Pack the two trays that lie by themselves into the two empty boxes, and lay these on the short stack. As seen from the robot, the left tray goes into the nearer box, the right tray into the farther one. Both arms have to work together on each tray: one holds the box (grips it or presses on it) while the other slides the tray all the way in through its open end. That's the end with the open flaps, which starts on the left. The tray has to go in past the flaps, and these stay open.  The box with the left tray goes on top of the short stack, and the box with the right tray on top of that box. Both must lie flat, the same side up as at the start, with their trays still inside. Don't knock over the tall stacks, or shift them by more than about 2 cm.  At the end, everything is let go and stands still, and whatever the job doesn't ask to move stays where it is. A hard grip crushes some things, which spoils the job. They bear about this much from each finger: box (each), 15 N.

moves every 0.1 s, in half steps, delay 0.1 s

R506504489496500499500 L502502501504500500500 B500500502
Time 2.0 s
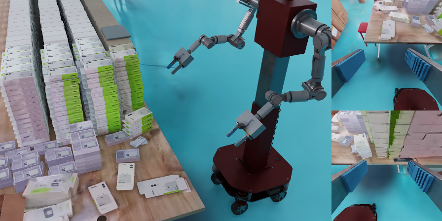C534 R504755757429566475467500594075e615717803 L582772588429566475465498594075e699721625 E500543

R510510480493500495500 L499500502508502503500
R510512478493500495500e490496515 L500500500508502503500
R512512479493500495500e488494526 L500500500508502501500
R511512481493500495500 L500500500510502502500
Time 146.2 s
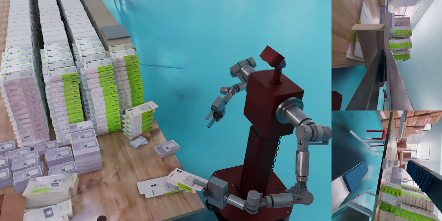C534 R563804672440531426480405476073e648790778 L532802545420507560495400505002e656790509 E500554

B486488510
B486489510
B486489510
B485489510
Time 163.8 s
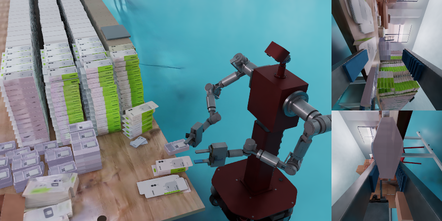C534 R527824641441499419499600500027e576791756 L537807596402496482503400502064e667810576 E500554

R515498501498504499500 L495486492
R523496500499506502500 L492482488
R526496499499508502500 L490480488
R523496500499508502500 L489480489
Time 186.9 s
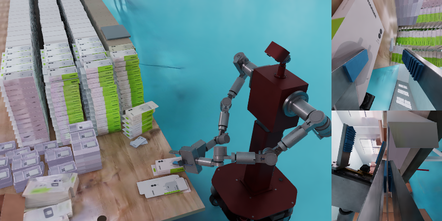C534 R520821596427500432500600500002e594782696 L504811601426537556471407523063e625771554 E500554

Re483504511
Re483504511
Re483504511
Re483504511
Re483504511
Re483504511
L499488497
L500476496
L500478496
R500496500 L500478489
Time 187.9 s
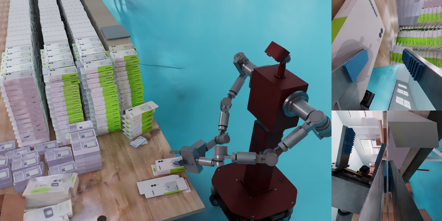C534 R520821596427500432500600500002e594782696 L505811600427538556469408522063e625771552 E500554

R500496500499500502500 L501474485
R499496502e510502497 L502474484
R502496501 L502474484
R503494499499500502500 L501476485
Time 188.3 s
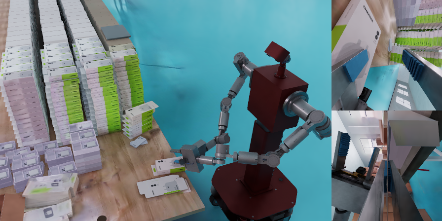C534 R520821596427499431500600500001e594782696 L506806597426538556469408522063e626769548 E500554

R498492499499500504500e507498494 L500476483
R501490498 L501476481
R500488500500500504500 L503476482
R500488500e503500499 L503476482
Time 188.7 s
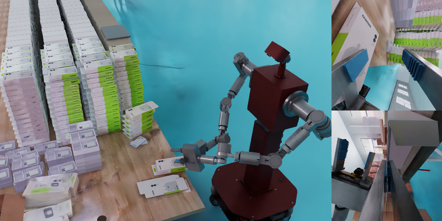C534 R520820596427498431498600499001e593782696 L506802594426538556469408523063e627768545 E500554

R500490500499500504500 L502476479
R500490500e505498493 L501476481
R502488501500500504500 L503476482
R503480499 L503474482
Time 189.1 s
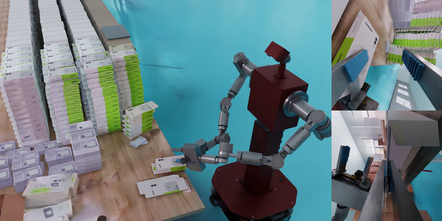C534 R520818596427496432496600498001e593782697 L507798590426538556469408523063e628766541 E500554

R497480501499500504500 L501474481
R500480500e486492503 L502474479
R500480500500500504500 L503476480
R497480501 L503476482
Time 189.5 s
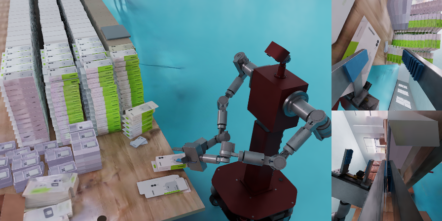C534 R521814596428494431493600498001e588781698 L508793586426538556469408523063e629764538 E500554

R499476502499500504500 L502476484
R500470500 L502476484
R498470499 L502476484
R497468501 L500476483
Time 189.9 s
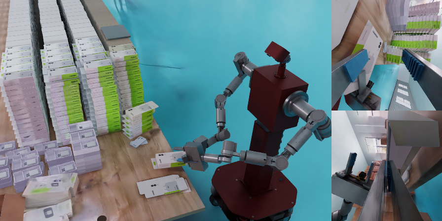C534 R521809596428492431491600498001e584779700 L509789583426538556469408523063e630762536 E500554

R499468502 L500474483
R499472502499502502500e489504517 L501478487
R497484501e499512513 L500486494
R499494502 L499494497
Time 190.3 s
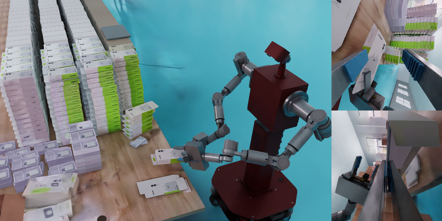C534 R520803596427491432490599497001e580777703 L509785580426538556469408523063e630760534 E500554

L498496499
R500496500 L500496500
R500496500 L500494500
R500496500 L498494499
hold
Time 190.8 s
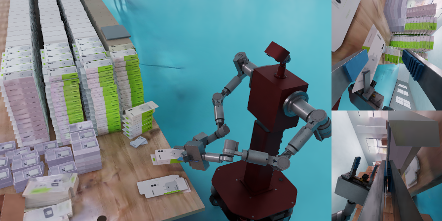C534 R520804597427491432490600497001e580778703 L510785579426538556469408523063e631760534 E500554

R500496500e499500502
R495492502497498501500e496500505
R487486506493498502500e495500509
R481480510491498501500e493502512
R479476516490498503500e489504517
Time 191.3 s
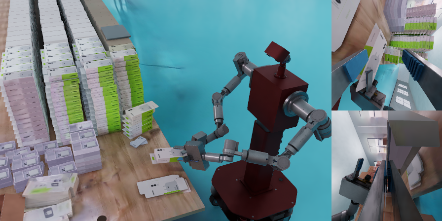C534 R518801597428488431490599493001e579778704 L510785579426538556469408523063e631760534 E500554

R473470520488496504500e488504521
R471466521486496503500e484504524
R467462526486496503500e484504526
R465458530483494504500e481504533
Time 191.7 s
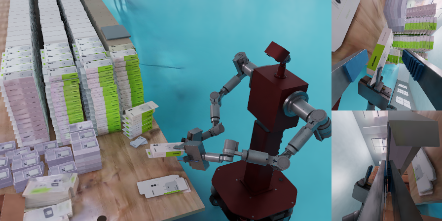C534 R513794601431480431488598483001e576779709 L510785579426538556470408523063e631760534 E500554

R462454537483492506500e482506536
R463452540485490505500e480506542
R461450545485492505500e481504544
R464450548485490507500e484504543
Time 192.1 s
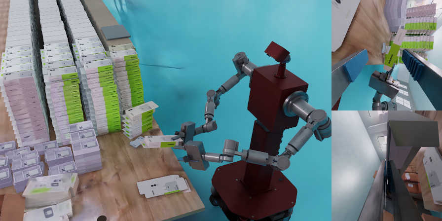C534 R505784609436469430487594470001e572780717 L510785579426538556470408523063e631760534 E500554

R467452552486488508500e483504545
R469452554488488508500e483504549
R470454557491488507500e485502550
R473456558495488509500e486502554
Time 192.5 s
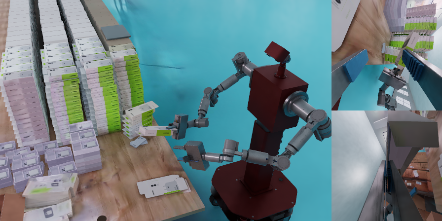C534 R498774620445459428486590459001e569781727 L510785579426538556470408523063e631760534 E500554

R476460562496488509500e489500556
R480464563499488508500e491500558
R482470564503488508500e492498559
R482474564504488506500e495496558
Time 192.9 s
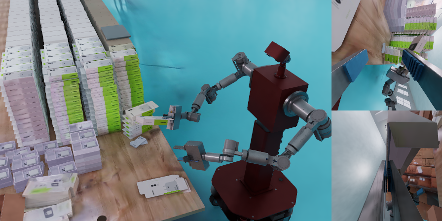C534 R493766633454454424486588456001e567781739 L510785579426538556470408523063e631760534 E500554

R484480565507490505500e496496556
R485484563511492504500e498496557
R485490563513492505500e500494556
R485494563514494503500e502492552
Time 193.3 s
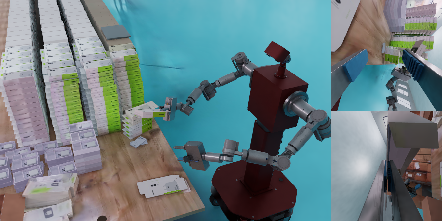C534 R490762647462458418487591460001e566781751 L510785579426538556470408523063e631760534 E500554

R485500563515498501500e503492553
R484502565515498501500e506492552
R482506564517500500500e507490548
R482508559518502498500e508490546
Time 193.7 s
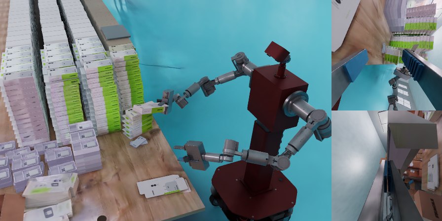C534 R486763660465467412488594469001e567779762 L510785579426538556470408523063e631760534 E500554

R482510559518502498500e508490541
R482508557516504498500e509490538
R481508555515506499500e510490536
R483510551513506499500e509490531
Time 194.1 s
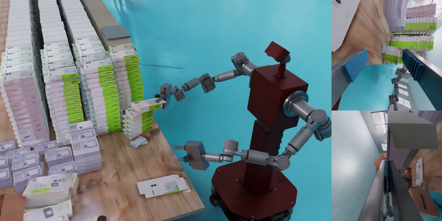C534 R483765672462479410490598482001e569777771 L510785579426538556470408523063e631760534 E500554

R484508547511506498500e508492529
R485508544511506498500e508492524
R488506536510506497500e507494520
R489504530507504498500e505494515
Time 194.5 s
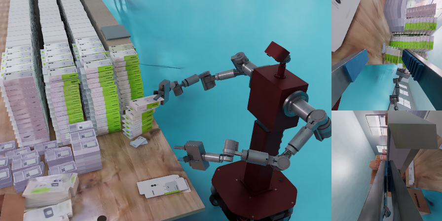C534 R479767682458488410492599490001e570775777 L510785579426538556470408523063e631760534 E500554

R492502521506502500500e503496510
R495498513e502498507
R498498506e503498503
hold
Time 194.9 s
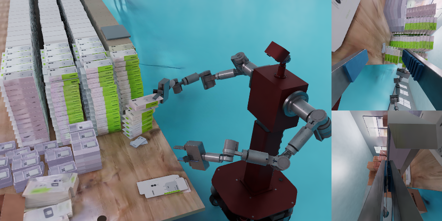C534 R478768686457492410493600494001e571775779 L510785579426538556470408523063e631760534 E500554

hold
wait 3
R493508506501502498500
R489516513
R488518515501500496500
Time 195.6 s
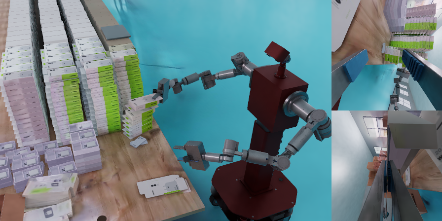C534 R477769687456492411493600495001e571775778 L510785579426538556470408523063e631760534 E500554

R487520512504498495500
R487518512
R489518513501500498500
R489518513501500496500
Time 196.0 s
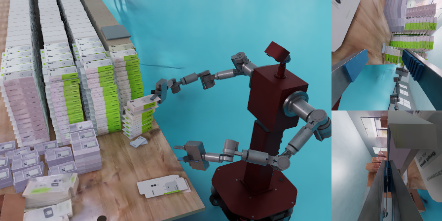C534 R474773691456494410495600496001e569774777 L510785579426538556470408523063e631760534 E500554

R490518509
R492520505
R494520504501500498500
R497518501
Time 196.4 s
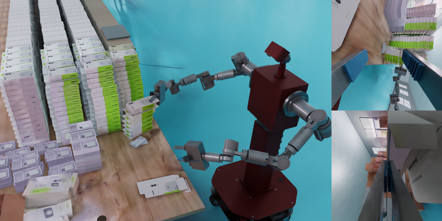C534 R472778693456496410497600497001e568775774 L510785579426538556470408523063e631760534 E500554

R501516498501500498500
R501512498
R500508500
R500504500500500500510
